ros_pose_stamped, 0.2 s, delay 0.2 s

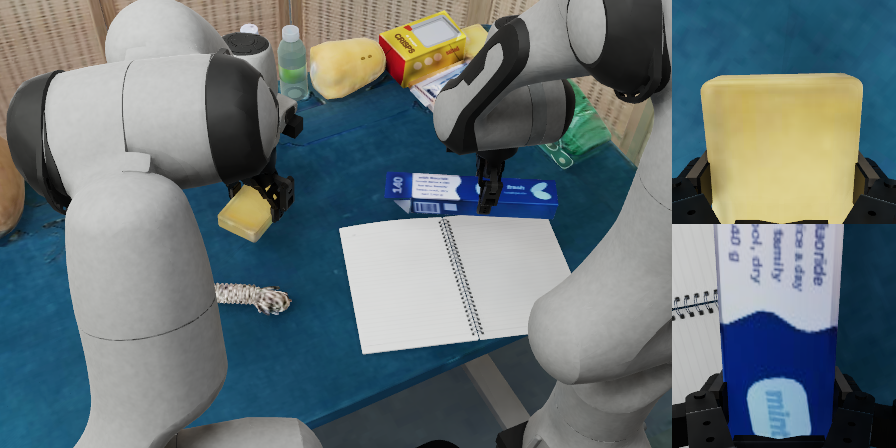R 414 -332 94, 0 2 -100, 90 -44 -1, 51. L 544 20 82, 2 2 -100, -79 -61 -3, 69. Camera -308 234 1042, 60 -25 -76, -39 -92 0
right_pose: {position: {x: 0.4135, y: -0.3319, z: 0.0943}, orientation: {x: -0.848, y: -0.531, z: -0.003, w: 0.007}}
right_gripper: {position: 0.0510}
left_pose: {position: {x: 0.5440, y: 0.0198, z: 0.0819}, orientation: {x: -0.896, y: 0.443, z: -0.007, w: 0.013}}
left_gripper: {position: 0.0692}

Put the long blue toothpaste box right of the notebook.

right_pose: {position: {x: 0.3922, y: -0.4528, z: 0.1086}, orientation: {x: -0.910, y: -0.415, z: 0.003, w: 0.002}}
left_pose: {position: {x: 0.4166, y: 0.0574, z: 0.0911}, orientation: {x: -0.833, y: 0.553, z: 0.003, w: -0.001}}
left_gripper: {position: 0.0500}
